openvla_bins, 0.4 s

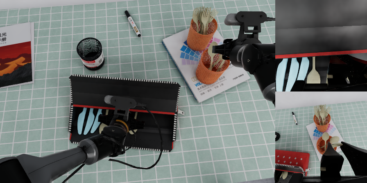R 270 -126 684, -3 -19 98, 100 0 3, 31. L -44 77 798, 10 -23 97, 99 16 -6, 18. Camera 785, -1 -38 -92

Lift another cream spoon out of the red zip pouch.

129 133 144 124 128 130 119 126 127 130 129 126 128 4
